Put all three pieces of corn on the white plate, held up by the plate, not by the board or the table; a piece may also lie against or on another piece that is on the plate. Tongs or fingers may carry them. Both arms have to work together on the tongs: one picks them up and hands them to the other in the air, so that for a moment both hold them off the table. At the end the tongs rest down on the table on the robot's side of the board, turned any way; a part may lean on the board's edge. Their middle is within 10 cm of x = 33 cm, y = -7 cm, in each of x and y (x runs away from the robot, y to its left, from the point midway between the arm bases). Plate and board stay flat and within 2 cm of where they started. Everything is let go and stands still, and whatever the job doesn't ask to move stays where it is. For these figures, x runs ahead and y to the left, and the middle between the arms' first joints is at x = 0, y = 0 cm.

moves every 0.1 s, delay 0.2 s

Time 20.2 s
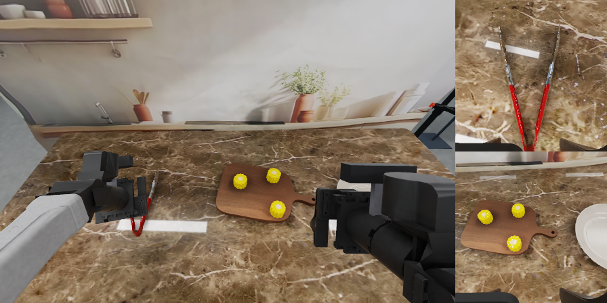C547 R552605293501567574600501498075 L432644315490588547598501519075

L495526513504499500500
L496517517506500500500
L497506517507500501500
L498501516507500501500
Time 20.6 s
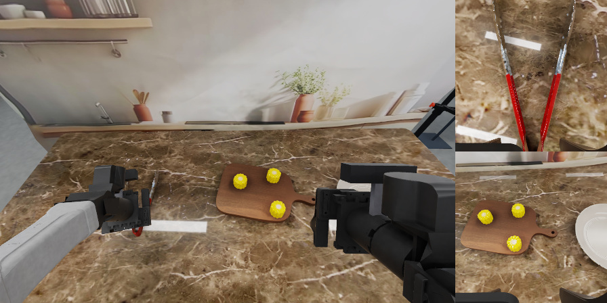C547 R552605293501567574600501498075 L431656313490590542598501520075

L498499513506500500460
L498498510505500500460
L499498508504500500460
L499498507503500500462
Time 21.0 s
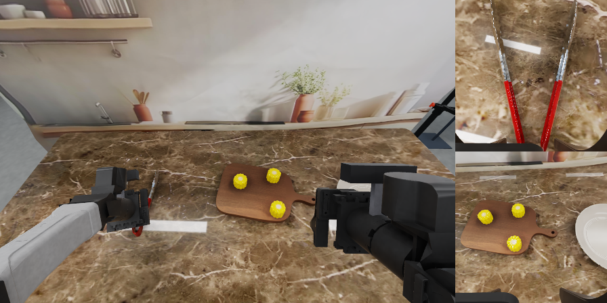C547 R552605293501567574600501498075 L431657316490588545598501520039

L499499506502500500480
L500498506502500500482
L500498506503500500482
L500498506503500500482
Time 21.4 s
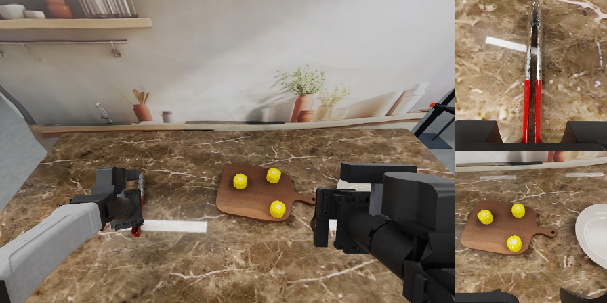C547 R552605293501567574600501498075 L430657316489588546598501520019

R495501499499499505500 L500486506503500497490
R490502499497498509500 L500473506503500495490
R484504498495497514500 L506460504504500489490
R480506497494496518500 L511448502505500485490
R480509497492496518500 L515444502507501484490
R477512495490495521500 L525441499509501480490
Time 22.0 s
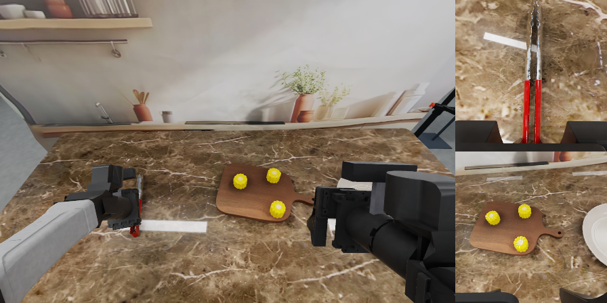C547 R550604293494567574600508501075 L430655315493590543598498522019

R473512494490495523500 L533442496511501477490
R478509494491496519500 L529453497509501481490
R476509494491496521500 L534459494509501479490
R474511493490495523500 L538464489508501476490
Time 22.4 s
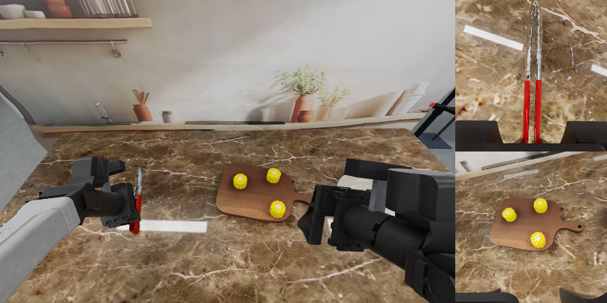C547 R543605293477568570596528504075 L436642313509588547595478523019

R472512493488494526500 L544466484508501472490
R469514493488494528500 L547464484509500470490
R468515493487493529500 L548462487511500470490
R467515492487493529500 L548460491513500470490
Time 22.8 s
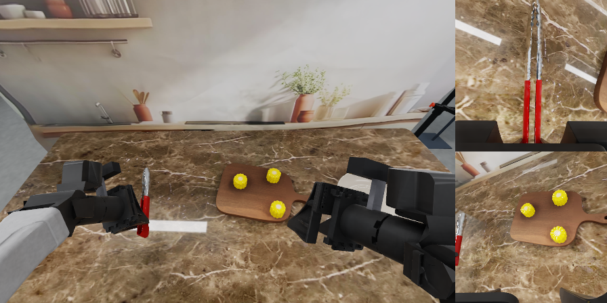C547 R537606292460565564588547506075 L447638306527584547587458524019

R468512494488493529500 L549459493514500470490
R469510495489494530500 L549458494515500469490
R469509495490494530500 L551457493515501469490
R470508496490494530500 L551456493515501469490
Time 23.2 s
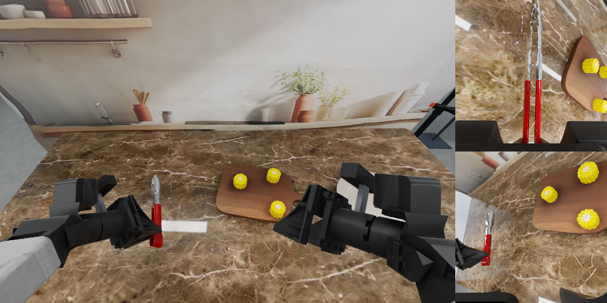C547 R528609290440558555572569505075 L459635299546573551572436527019

R470506497490494529500 L550455493515501469490
R471505498490493529500 L549453493516501469490
R471504498491493529500 L547452492516501469490
R470504496491493529500 L546450492517501469490
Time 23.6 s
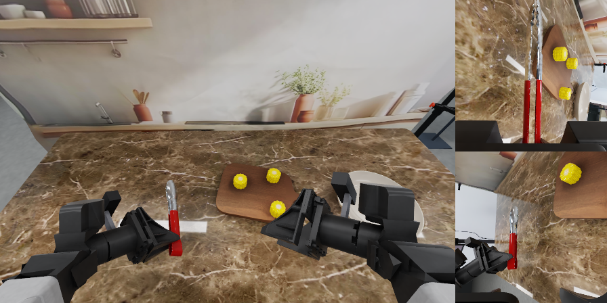C547 R521611289426546548554584501075 L471632293560558555554420527019

R471502496492493528500 L543450493517501471490
R475499497493494525500 L538450495517501473490
R480496499495495521500 L531450497517500477490
R487495500497496515500 L520453500516500483490
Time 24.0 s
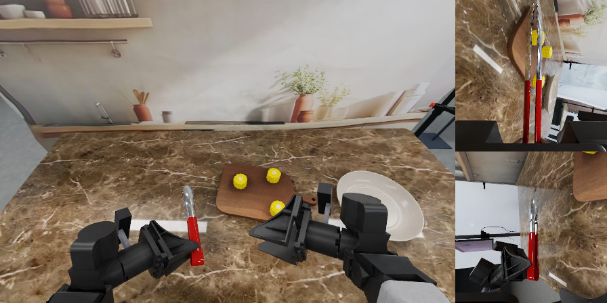C547 R513614288414529541530595495075 L484628288571539558530408525019

R490495499498496512500 L516457500515500486490
R491498498497497511500 L513461501514499488490
R491503496496497510500 L513466498513499489490
R491506495495497509500 L512470497512500490490
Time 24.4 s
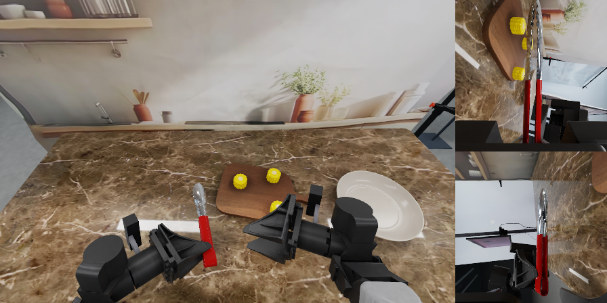C547 R509612289409516538515599495075 L492622286576523560514403520019

R492505496496497508500 L510472498511500491490
R493503496496497507500 L509474499511500491490
R493504496496497506500 L510477498510500492490
R494505495496497506500 L510479497509500492490
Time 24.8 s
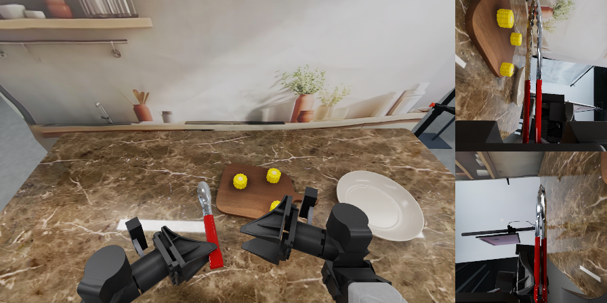C547 R507613289408510537508599493075 L494619285577516561507402518019

R495506495496498505500 L507480498509500494490
R497507495496498503500 L504480500509500496490
R498506495496499502500 L502481501509499497490
R498507495496499501500 L502483501508500498490
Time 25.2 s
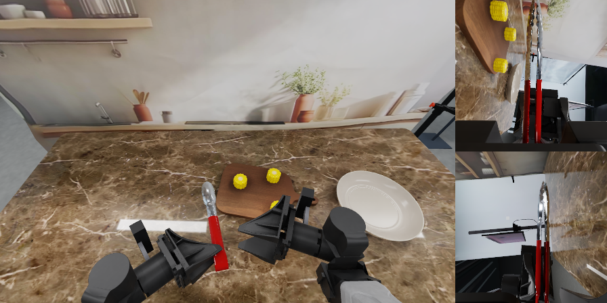C547 R506612289407506535503600492075 L497618284578511562501401516019

R498508495496499501500 L502484500508500498490
R498509495495498501500 L502484499507501498490
R498509495496499501500 L502484499507501498490
R498509495495499501500 L502485499507501498490
